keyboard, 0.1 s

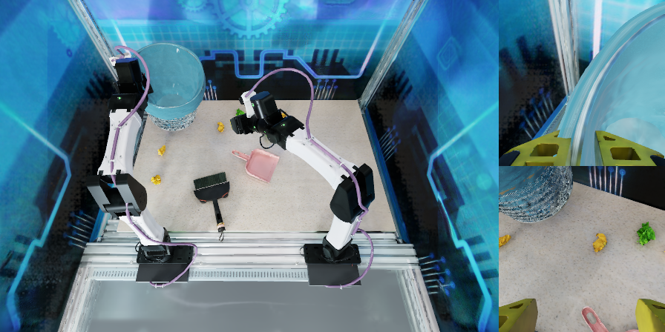R -28 679 581, -51 56 65, 83 13 54, 56. L -405 589 673, -44 40 80, 88 2 47, 10. Camera 967, 0 87 50, 100 1 0

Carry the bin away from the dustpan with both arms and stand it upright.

R> d3 f15 q3 l2 x1 L> a8 f5 w3 q3 l2 x10
